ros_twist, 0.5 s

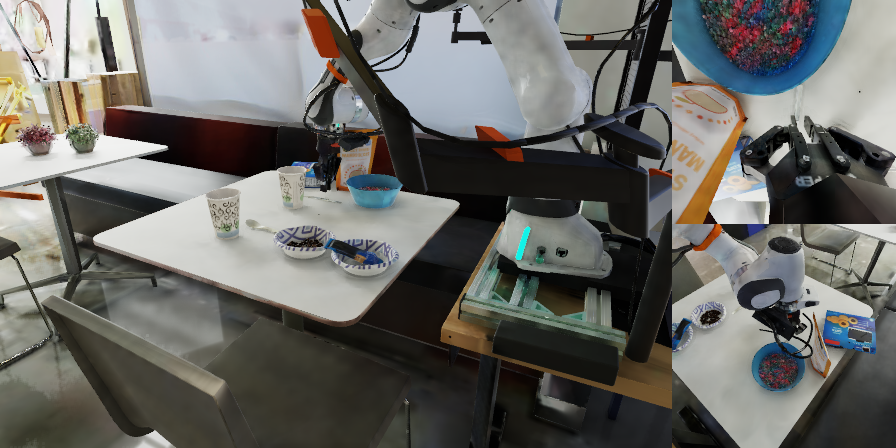R 619 -161 46, 9 -1 -100, 0 100 -1, 22. Camera -62 979 464, 46 -81 -38, -87 -49 0

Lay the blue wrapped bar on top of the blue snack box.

twist: {linear: {x: -0.138, y: 0.077, z: 0.102}, angular: {x: 0.02, y: -0.05, z: 0.09}}
gripper: {position: 0.063}
